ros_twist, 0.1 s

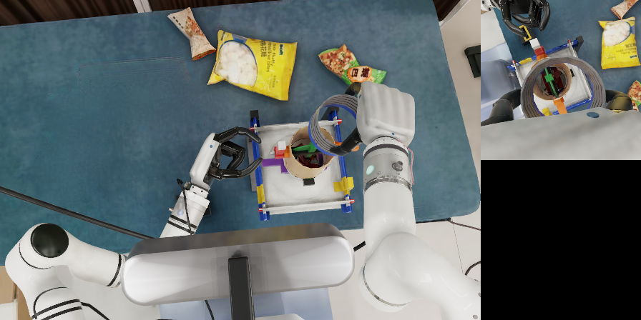R 391 -199 465, 16 37 -91, 92 -38 1, 91, tips -2 78 138, -10 159 146, -18 69 92, -34 75 80, -50 77 69. L 386 -63 364, -4 -94 34, 100 -4 1, 29, tips -1 97 119, 17 124 146, 21 69 88, 37 74 78, 53 78 69. Camera 199 -6 1119, 22 -3 -97, -11 -99 0

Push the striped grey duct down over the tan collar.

right_twist: {linear: {x: -0.026, y: 0.060, z: -0.063}, angular: {x: -0.12, y: 0.09, z: 0.19}}
right_gripper: {position: 0.046}
right_thumb: {thumb_x: 0.000, thumb_y: 0.000, thumb_z: 0.000}
right_index: {index_x: 0.000, index_y: 0.000, index_z: 0.000}
right_middle: {middle_x: 0.000, middle_y: 0.000, middle_z: 0.000}
right_ring: {ring_x: 0.000, ring_y: 0.000, ring_z: 0.000}
right_little: {little_x: 0.000, little_y: 0.000, little_z: 0.000}
left_twist: {linear: {x: 0.000, y: 0.000, z: 0.000}, angular: {x: 0.00, y: 0.00, z: 0.00}}
left_gripper: {position: 0.028}
left_thumb: {thumb_x: 0.000, thumb_y: 0.000, thumb_z: 0.000}
left_index: {index_x: 0.000, index_y: 0.000, index_z: 0.000}
left_middle: {middle_x: 0.000, middle_y: 0.000, middle_z: 0.000}
left_ring: {ring_x: 0.000, ring_y: 0.000, ring_z: 0.000}
left_little: {little_x: 0.000, little_y: 0.000, little_z: 0.000}
